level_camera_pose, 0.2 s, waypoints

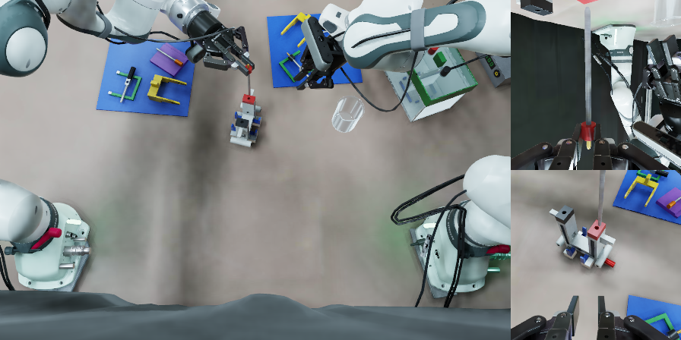R 126 978 536, -52 85 -14, -26 0 96, 24. L -14 878 519, 70 -1 -71, 71 -1 70, 16. Camera 1146, 1 96 29, 100 -1 0
R531745384448585486474500596024 L497720380570499429571499570016

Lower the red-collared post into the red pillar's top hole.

R531745384448584486474500596024 L496720379570499429571500570000
